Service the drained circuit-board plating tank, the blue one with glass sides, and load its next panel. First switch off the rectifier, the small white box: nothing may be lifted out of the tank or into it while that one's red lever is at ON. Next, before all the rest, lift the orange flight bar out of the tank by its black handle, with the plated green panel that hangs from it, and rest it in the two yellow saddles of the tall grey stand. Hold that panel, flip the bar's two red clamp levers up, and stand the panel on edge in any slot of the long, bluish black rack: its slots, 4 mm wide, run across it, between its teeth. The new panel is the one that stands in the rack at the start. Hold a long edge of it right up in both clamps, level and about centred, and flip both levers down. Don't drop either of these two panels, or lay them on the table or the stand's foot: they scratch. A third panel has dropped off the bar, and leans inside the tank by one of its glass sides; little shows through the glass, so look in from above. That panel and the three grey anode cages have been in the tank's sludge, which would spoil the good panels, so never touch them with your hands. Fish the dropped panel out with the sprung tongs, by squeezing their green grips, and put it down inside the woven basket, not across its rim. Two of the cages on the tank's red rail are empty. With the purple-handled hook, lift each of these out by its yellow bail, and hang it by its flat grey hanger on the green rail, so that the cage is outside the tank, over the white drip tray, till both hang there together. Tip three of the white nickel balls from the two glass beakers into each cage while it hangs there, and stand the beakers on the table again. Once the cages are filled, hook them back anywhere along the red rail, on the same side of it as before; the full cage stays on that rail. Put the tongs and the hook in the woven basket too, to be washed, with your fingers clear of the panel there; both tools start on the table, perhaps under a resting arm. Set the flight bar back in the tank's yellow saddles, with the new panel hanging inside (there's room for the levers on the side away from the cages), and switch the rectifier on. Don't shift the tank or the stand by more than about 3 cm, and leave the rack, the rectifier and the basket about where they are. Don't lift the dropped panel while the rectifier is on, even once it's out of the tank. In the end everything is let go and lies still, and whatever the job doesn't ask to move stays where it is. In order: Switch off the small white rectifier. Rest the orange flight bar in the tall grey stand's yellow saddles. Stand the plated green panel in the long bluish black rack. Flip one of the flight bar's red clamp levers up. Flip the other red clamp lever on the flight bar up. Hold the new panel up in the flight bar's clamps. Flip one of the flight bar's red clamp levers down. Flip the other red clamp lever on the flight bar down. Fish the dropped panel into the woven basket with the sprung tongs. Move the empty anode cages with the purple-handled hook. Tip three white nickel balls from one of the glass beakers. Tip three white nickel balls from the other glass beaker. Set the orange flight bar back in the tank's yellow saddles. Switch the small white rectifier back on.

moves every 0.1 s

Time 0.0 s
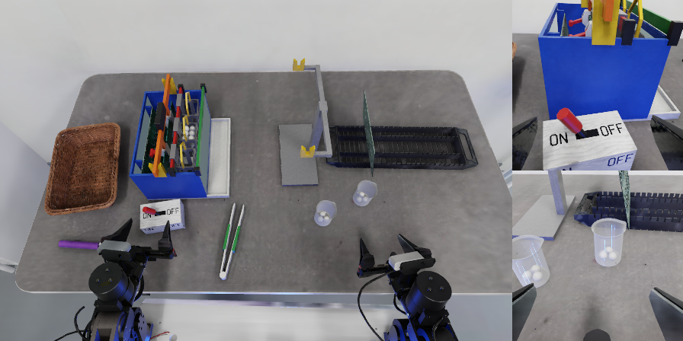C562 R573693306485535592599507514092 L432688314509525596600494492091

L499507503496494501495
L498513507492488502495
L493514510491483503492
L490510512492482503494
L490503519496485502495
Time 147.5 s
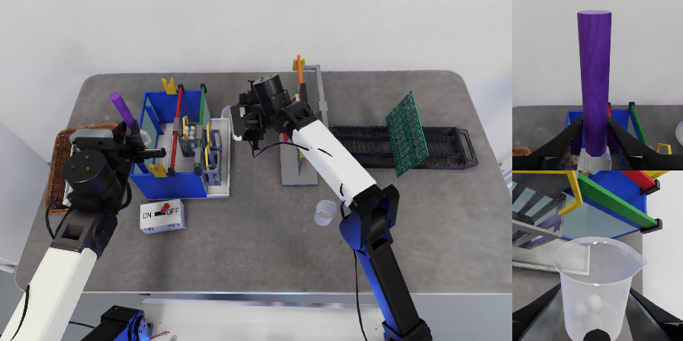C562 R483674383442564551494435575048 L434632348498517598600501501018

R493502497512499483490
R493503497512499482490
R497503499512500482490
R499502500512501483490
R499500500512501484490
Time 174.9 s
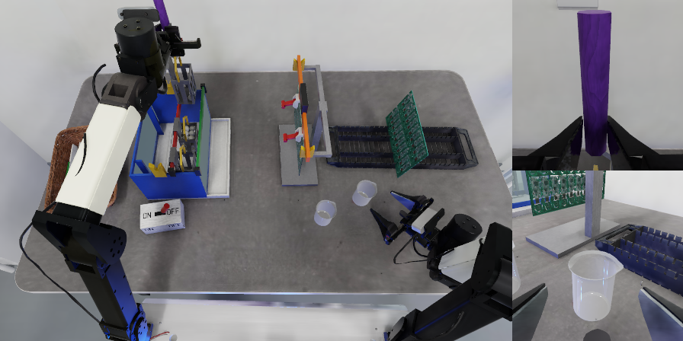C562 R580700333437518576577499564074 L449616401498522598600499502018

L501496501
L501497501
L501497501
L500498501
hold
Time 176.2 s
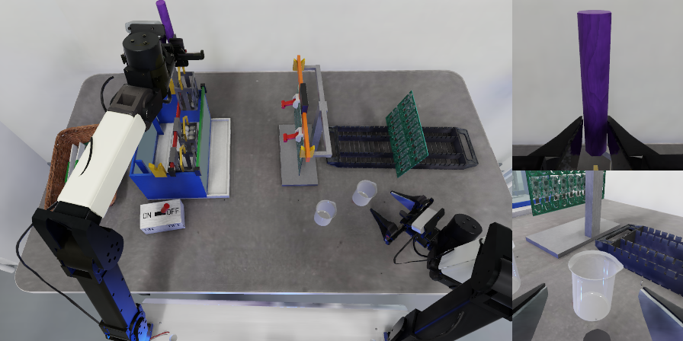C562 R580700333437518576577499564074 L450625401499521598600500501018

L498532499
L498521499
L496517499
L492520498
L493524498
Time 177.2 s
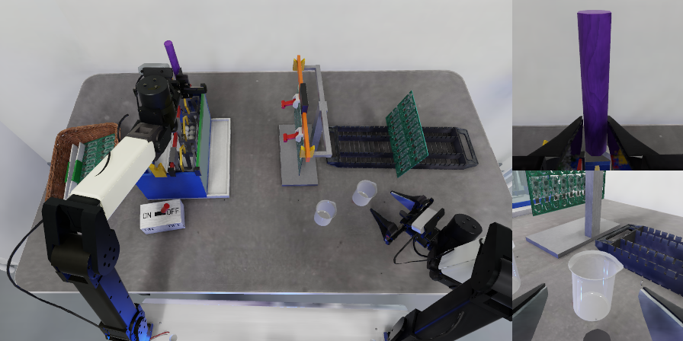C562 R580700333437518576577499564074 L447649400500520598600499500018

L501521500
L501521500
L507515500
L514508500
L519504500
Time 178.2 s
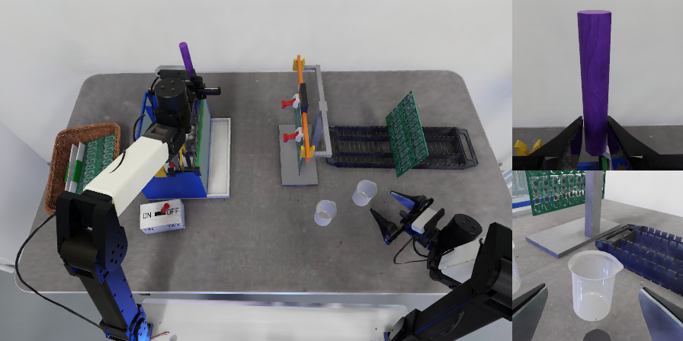C562 R580700333437518576577499564074 L455647401500518598600500500018

L498467498
L498468498
L498486498497499500490
L498501497497499500490
L499509498497499501490
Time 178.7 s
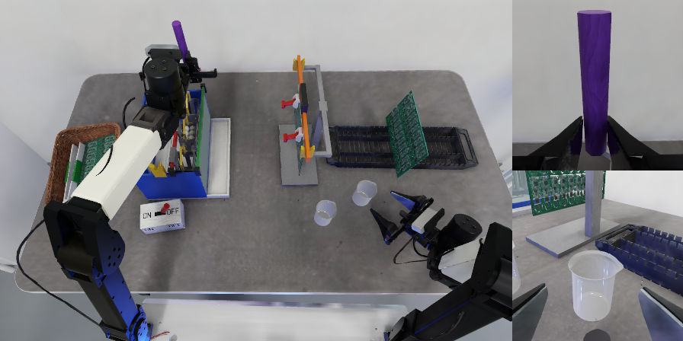C562 R580700333437518576577499564074 L455635401500517599600500500018

L499508499497499500490
L499507499
L499507499
L499505499
L500504499
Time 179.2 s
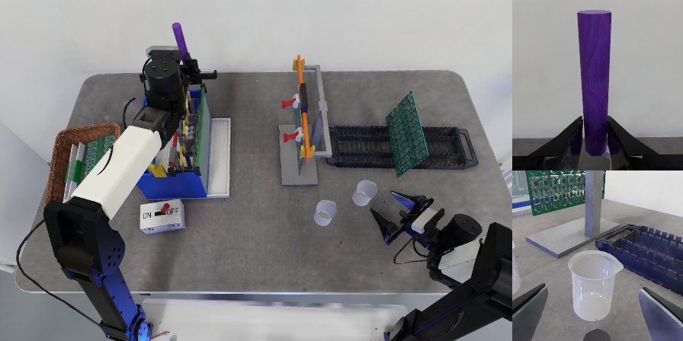C562 R580700333437518576577499564074 L455636401500519598600500500018

L500502500
hold
hold
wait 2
L488505493496500500490
L475510487491501499490
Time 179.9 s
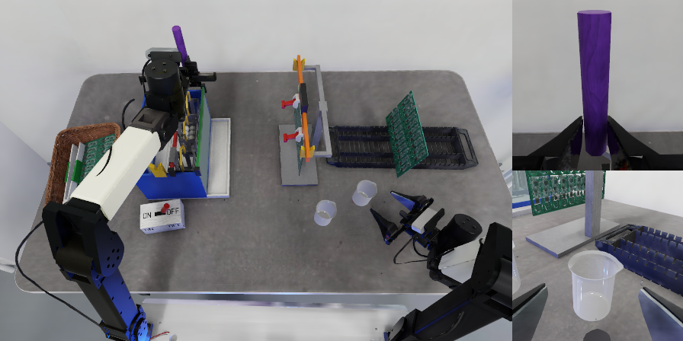C562 R580700333437518576577499564074 L453638399500523597600500500018

L466512483489501499490
L478509489493500499490
L482511489492501499490
L479514485490503499490
L468514482488502498490
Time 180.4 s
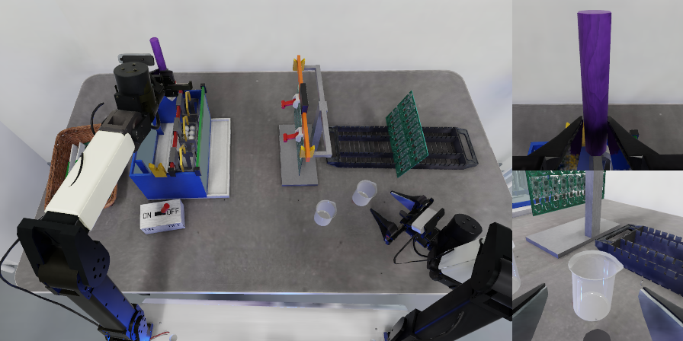C562 R580700333437518576577499564074 L441643394501535594600499500018

L479508488492501499490
L482510488492502499490
L479510485491503499490
L468511482490501499490
L480507488493501500490
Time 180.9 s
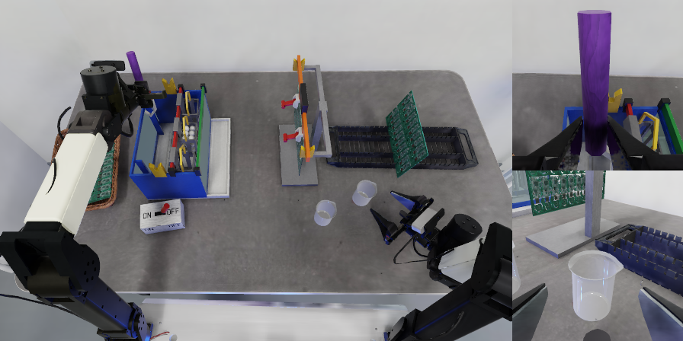C562 R580700333437518576577499564074 L426649387500551586600496502018

L484508488493502499490
L480509485492503499490
L469513482490502499490
L480507488494502500490
L485509488494503499490
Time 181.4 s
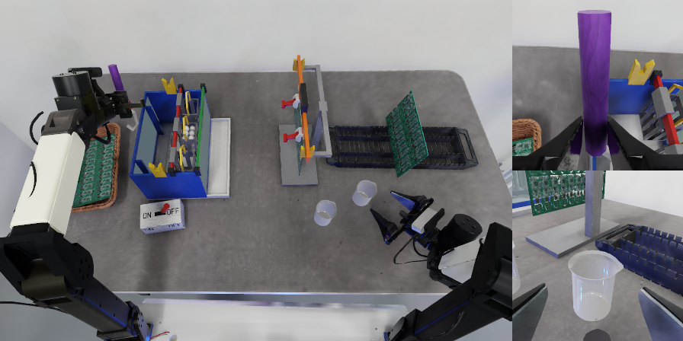C562 R580700333437518576577499564074 L415654381502561579600495502018

L482513486492503498490
L472518482490502498490
L482512488493502499490
L486513489494502499490
L483515487493503498490
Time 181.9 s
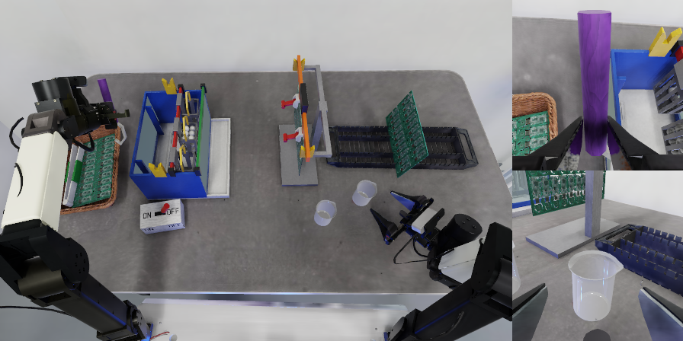C562 R580700333437518576577499564074 L405661375504570571600492501018

L474520483491502498490
L483514488493502499490
L487513489494502498490
L483516487493503497490
L476522482491502497490
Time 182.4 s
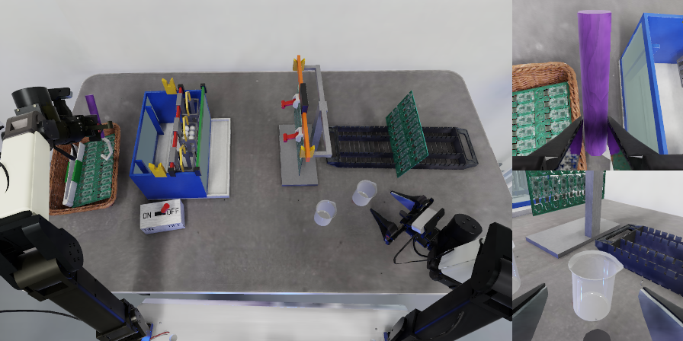C562 R580700333437518576577499564074 L394669368506579561599490503018

L485515488494502498490
L488514489495502498490
L484517488494503498490
L477524483491502497490
L486516488493502498490
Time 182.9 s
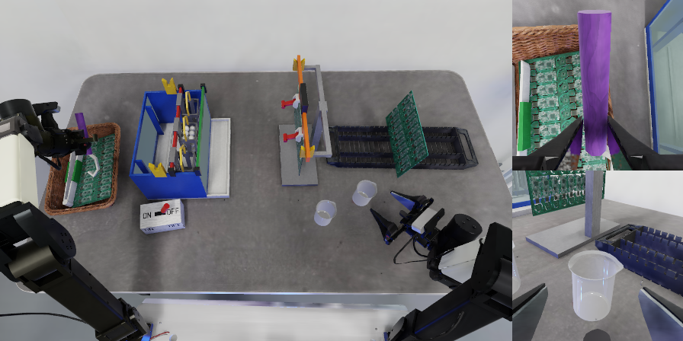C562 R580700333437518576577499564074 L385678363508585552599488505018

L489515489493502497490
L485518488492503497490
L479526483489502496490
L488518487493502497490
L491518489491502497490
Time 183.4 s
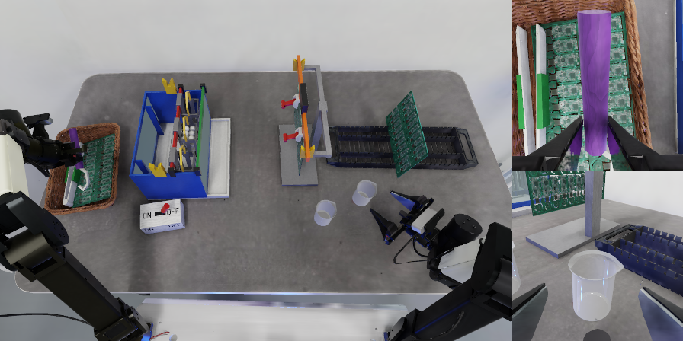C562 R580700333437518576577499564074 L376687357512591539599485506018

L489522490489502497490
L489527488487501496490
L494525490486501496490
L499520496486501497490
L503518497487501496490
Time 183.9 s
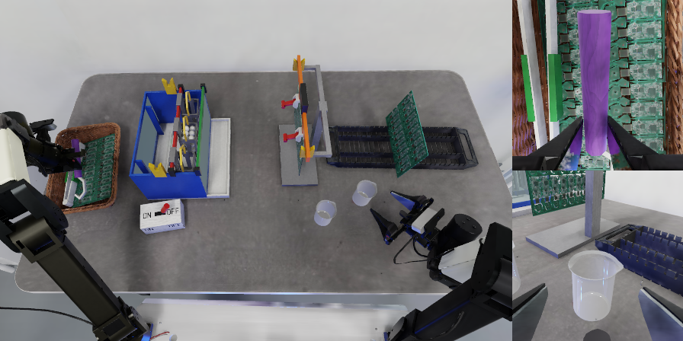C562 R580700333437518576577499564074 L371698355515597520598483509018

L505512496491501497490
L504509496492500497490
L503508498493500497490
L503511497493500497490
L504510496493500497490
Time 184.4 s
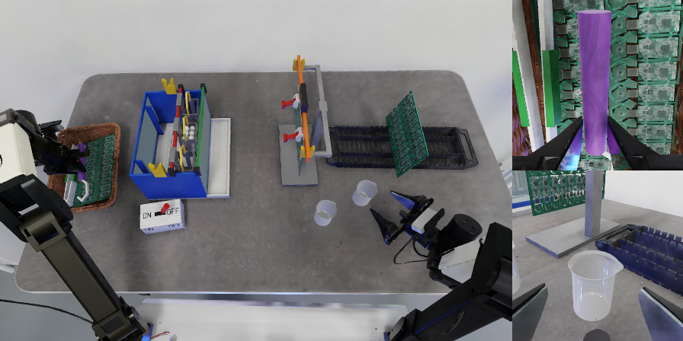C562 R580700333437518576577499564074 L371703355516598510598483510018

L504508498493500497490
L504508498493500497490
L504508496493500497490
L504505496495500497521
L504502496497500498521
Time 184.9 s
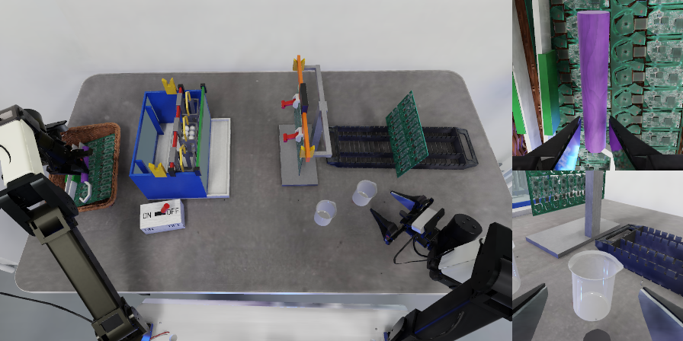C562 R580700333437518576577499564074 L371706355518598503598482512028

L503501496498500498516
L503501497
L503501497
L503502497
L502502498
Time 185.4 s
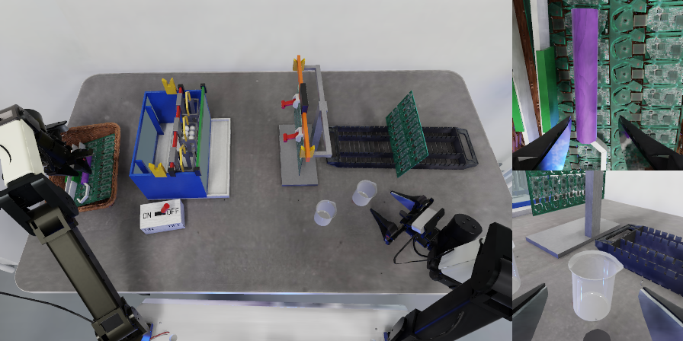C562 R580700333437518576577499564074 L372706355518598502598482512037

L502501499
hold
hold
hold
hold
L500488498509500502500
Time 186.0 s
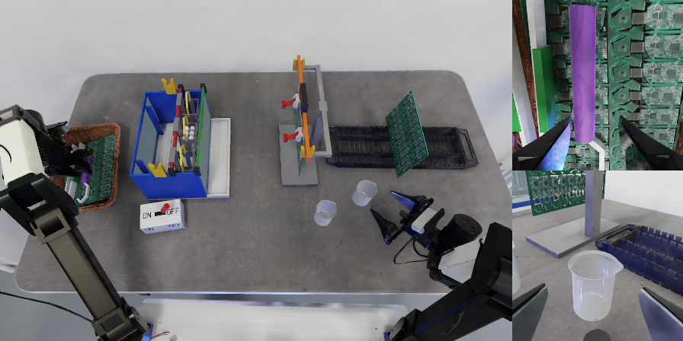C562 R580700333437518576577499564074 L372706354519598501597481512037

L500476497517500503500
L500464501523501505500
L499463503524501506500
L517465507522501506500
L533464511521501505500
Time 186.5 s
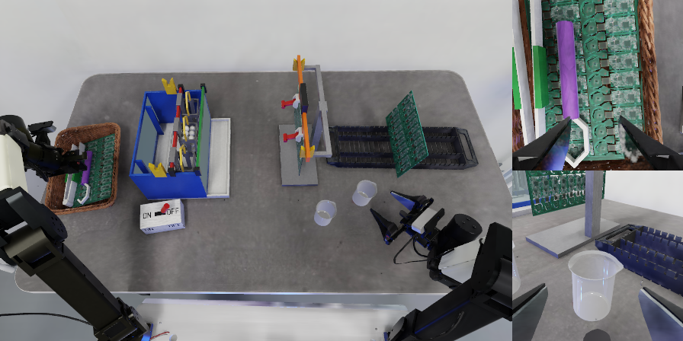C562 R580700333437518576577499564074 L378691352514594531598483506037

L538468514517500504500
L535476513513499503500
L531482510510498503500
L519487507507498502500
L518486508506498503495
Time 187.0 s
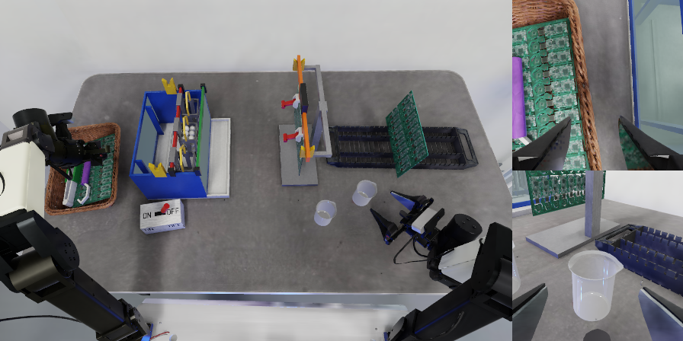C562 R580700333437518576577499564074 L394682356512588546599485502036

L524486508506498503495
L532483509508499503500
L520486507507498502500
L519487507506498502500
L524487507506497503500
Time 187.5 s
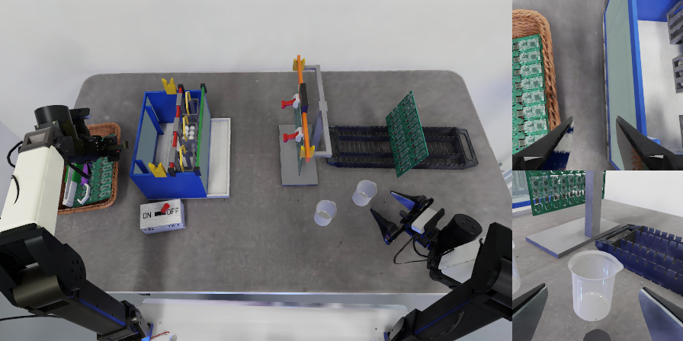C562 R580700333437518576577499564074 L407677358510585552599487502033

L533483509508498503500
L520487507507498502500
L519487507506498502500
L524487507507497503500
L534483509508498503500
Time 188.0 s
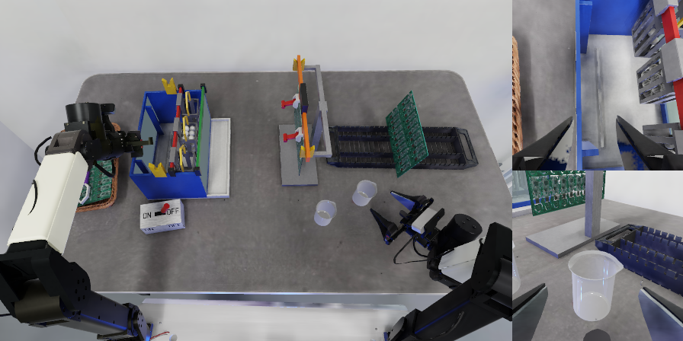C562 R580700333437518576577499564074 L420672360509581558599489500033

L520486507507498502500
L519487507507497502494
L524486507508497502494
L533483509509498502500
L520486507507497501500
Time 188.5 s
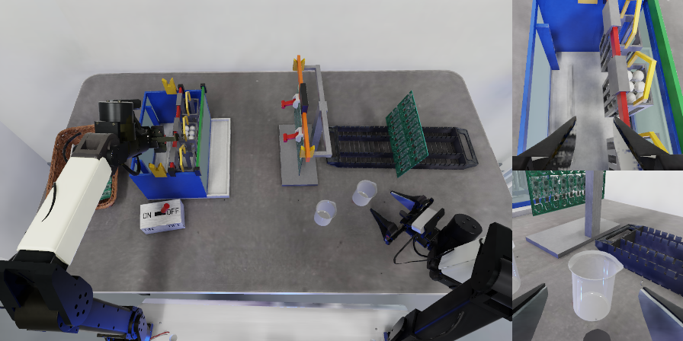C562 R580700333437518576577499564074 L435668362508576565600491499028

L519486507507497501500
L524483508509497502500
L533480509510498502500
L521482507509497501500
L519483508509496500500
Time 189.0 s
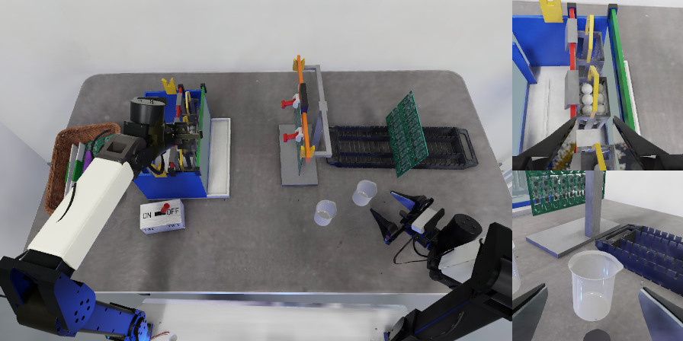C562 R580700333437518576577499564074 L449663364506570571600493498028

L525483508509496501500
L533480509510498501500
L521484507508497500500
L519484508509496500500
L525482508510496501500
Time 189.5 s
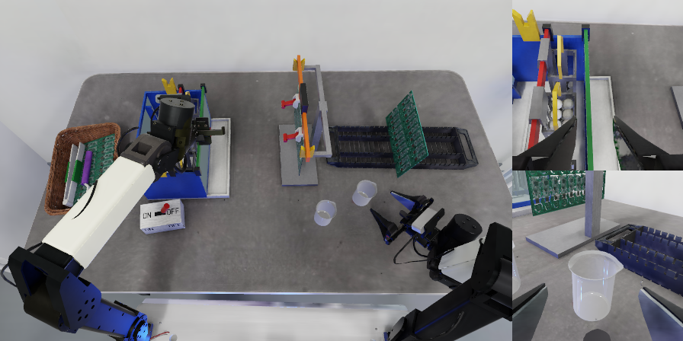C562 R580700333437518576577499564074 L462659366504564577600495499028

L533480508511498501500
L521483507508497500500
L520483507508496500500
L525482507510496500500
L533481507511498500500
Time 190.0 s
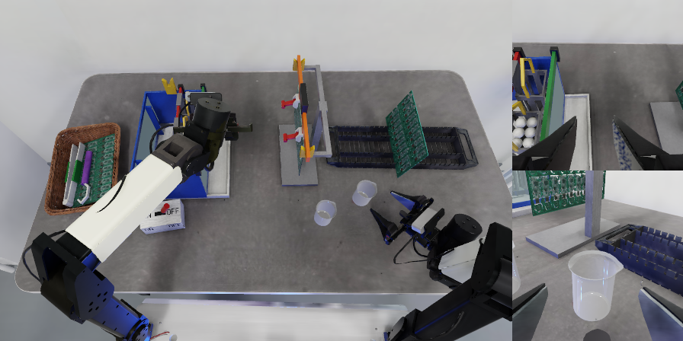C562 R580700333437518576577499564074 L476655368503557582600497499028

L521484506508497499500
L520483507509497499500
L526482507510497500500
L533481507511497500500
L522485505508497499500
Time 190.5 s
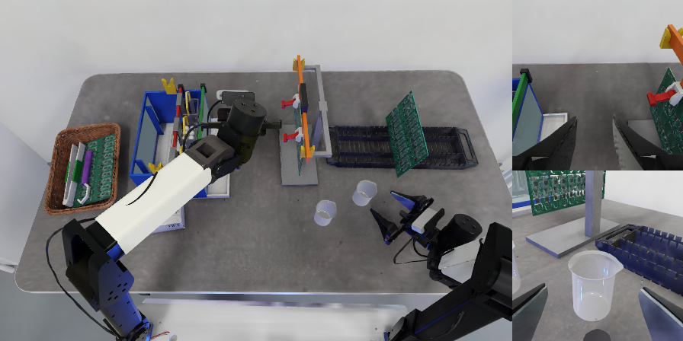C562 R580700333437518576577499564074 L492650370503547588600498497028

L519484505508496499500
L525482506509496499500
L533482506511497499500
L522486504508498499500
L520486505508497500500
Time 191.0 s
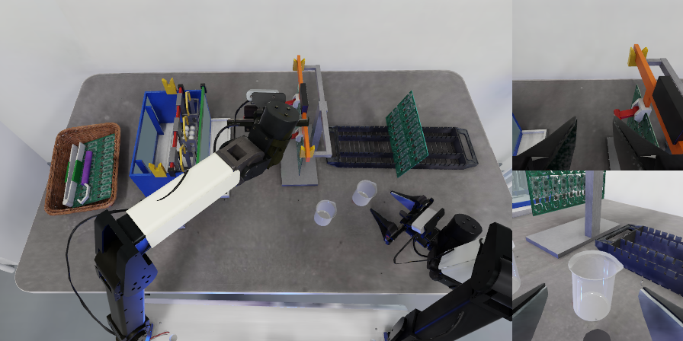C562 R580700333437518576577499564074 L506645371502538593600498498028

L526484506510496500500
L531487505510497500500
L522490503507498500500
L515490504507497500500
L514491504507497500500
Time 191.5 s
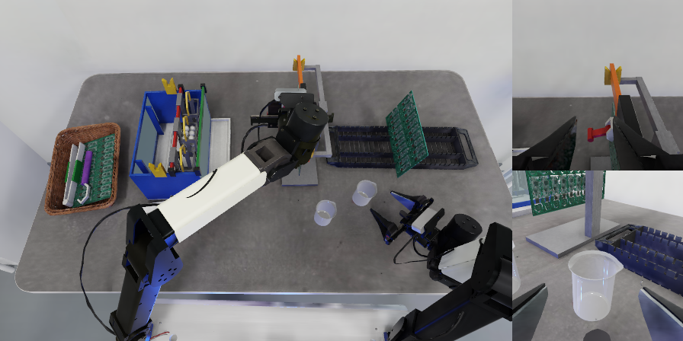C562 R580700333437518576577499564074 L518643373500528596600499500028

L514494504506497500500
L513495502505498500500
L509494503505498499500
L506494502505498499500
L505494502504497499500
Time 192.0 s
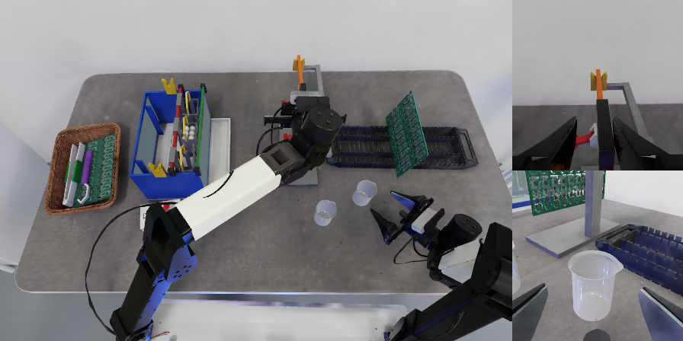C562 R580700333437518576577499564074 L524643374500523597600500500028

L505494502504497499500
L505495501503498500500
L505496501503498500500
L502495501503498500500
L499496501502498499500
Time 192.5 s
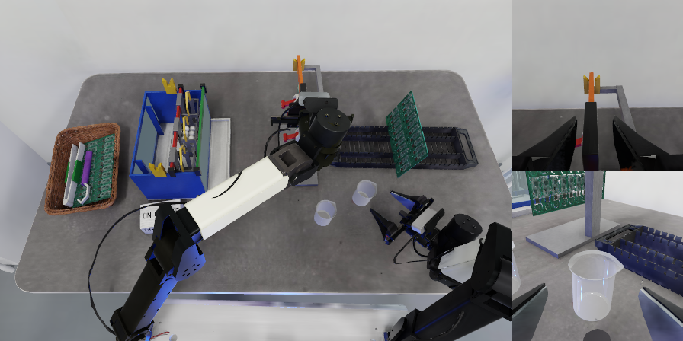C562 R580700333437518576577499564074 L527643374499521598600501500028

L498495501502498499500
L497495501502498499500
L497496500
L497496500
L498498500
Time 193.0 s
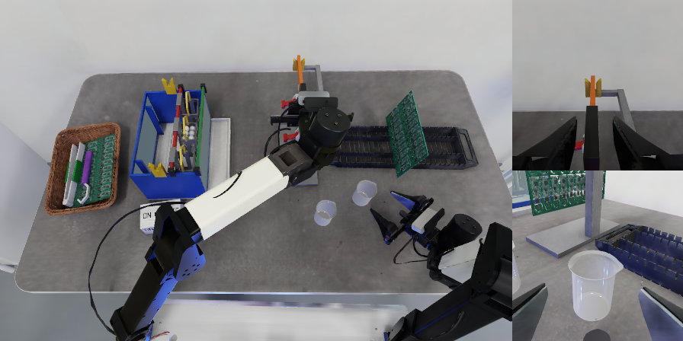C562 R580700333437518576577499564074 L527642375499520598600500501028

hold
hold
hold
hold
L499506506
L498512511
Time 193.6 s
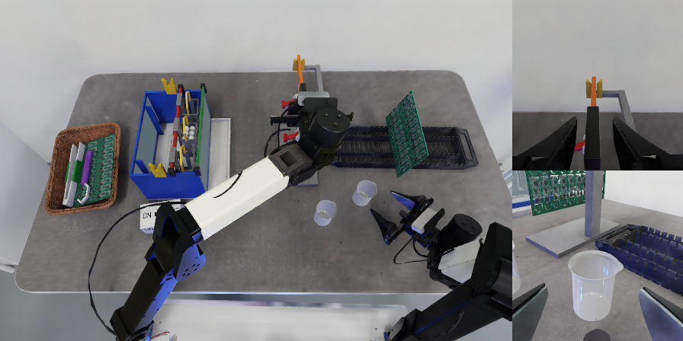C562 R580700333437518576577499564074 L527642375498519598600500502028

L499513512
L499514511
L499511509
L501510507
L502510507499502499500
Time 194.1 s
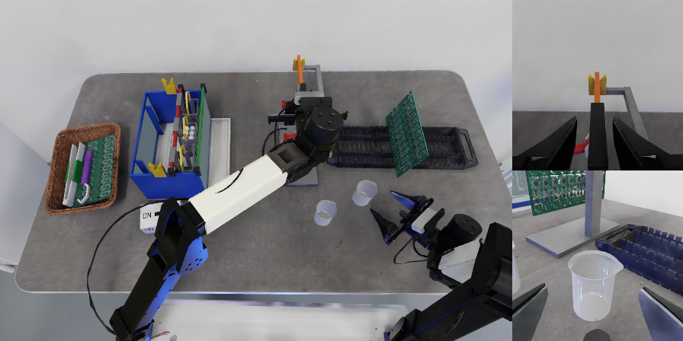C562 R580700333437518576577499564074 L526646379497519598600500503028

L501507505
L501507504
L502508504
L502510504
L501510504
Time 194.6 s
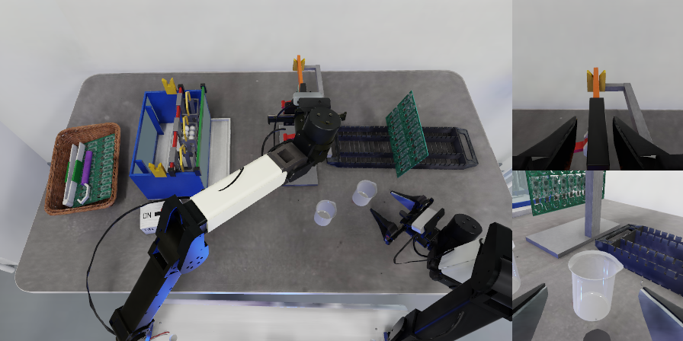C562 R580700333437518576577499564074 L526649381498519598600500502028

L501507503500500500472
L501504502500500499472
L500503501500500500486
L500503501500500500486
L500503501500500500486
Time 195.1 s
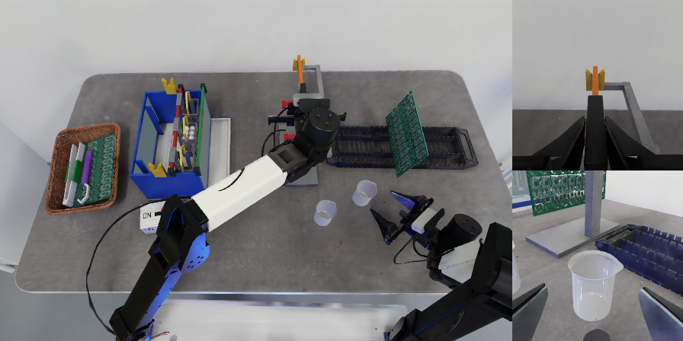C562 R580700333437518576577499564074 L526650381499519598600499502014

L500503501
L500503501
L500503501
L500503501
L500502501
L501502500
L501502500
L501502500
L500502501
hold
L501502500
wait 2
L500491500
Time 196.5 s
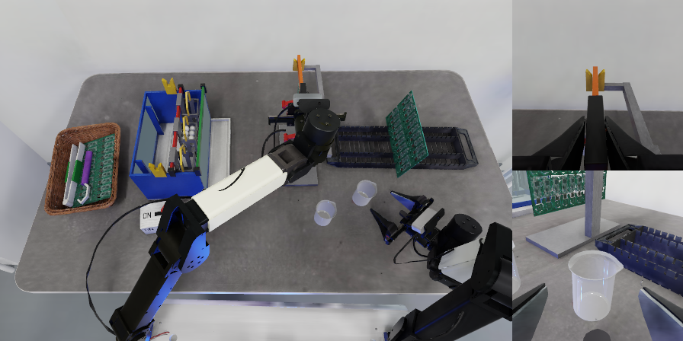C562 R580700333437518576577499564074 L526650382498519598600499502014

L499481500
L496471499
L494460499
L480447498503500497490
L466439497504499497490
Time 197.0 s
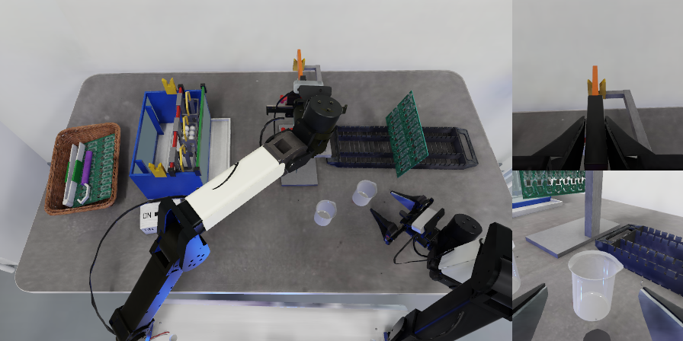C562 R580700333437518576577499564074 L524642382500523597600503499014

L453439497504498497490
L447443497504498497490
L453454496504499497490
L460462496504500498490
L466465495504500498490
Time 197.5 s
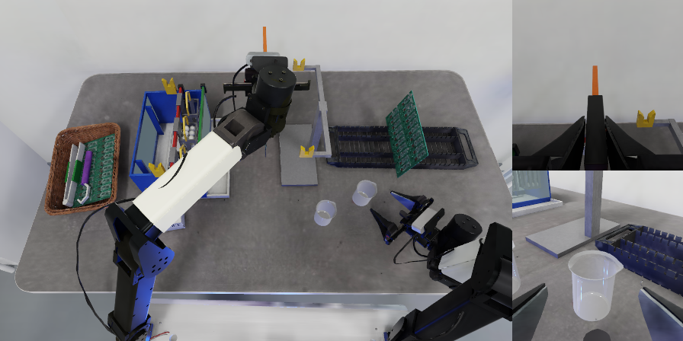C562 R580700333437518576577499564074 L502626382498523597600502502014

L479471496504500497490
L476469495505500497490
L470469494504500497490
L462464494505499497490
L472467496506498497490
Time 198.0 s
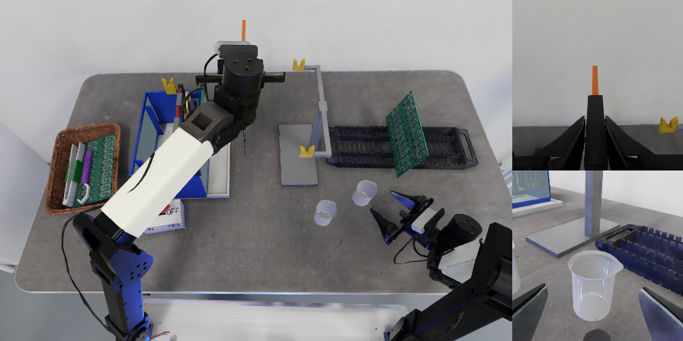C562 R580700333437518576577499564074 L489620382497524597600502502014

L474469495506499498490
L472471494505501498490
L463465493505500497490
L471466494506499497490
L474470494506499498490
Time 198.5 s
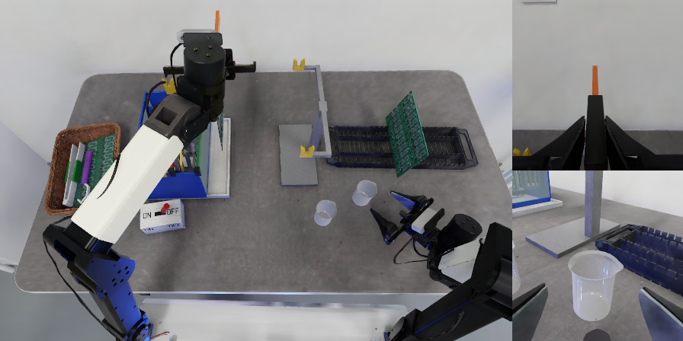C562 R580700333437518576577499564074 L476615382497524597600502503014

L472471493506501498490
L462468493506500498490
L471468494507499498490
L475471493507500498490
L472474493506501498490
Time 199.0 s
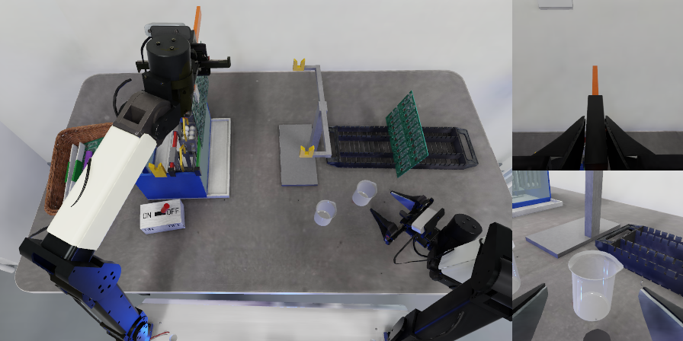C562 R580700333437518576577499564074 L464612382498525597600501501014

L462471492506500499490
L471471492507498499490
L475476492507500499490
L472480492506501499490
L464477493507500499490
